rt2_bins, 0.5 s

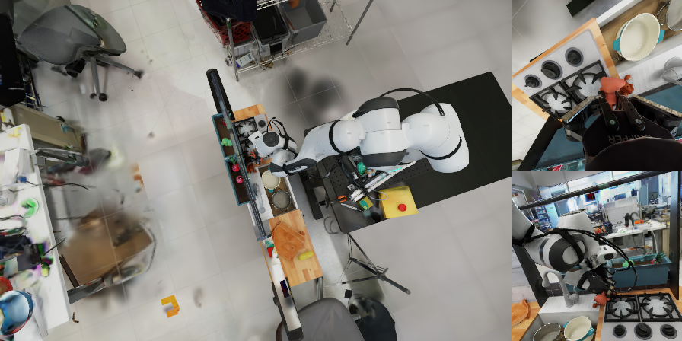R 641 -216 207, 16 -7 -99, 41 91 0, 25. Camera 721 45 1360, -4 -15 -99, -96 27 0

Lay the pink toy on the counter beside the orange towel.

0 110 174 127 128 128 128 255
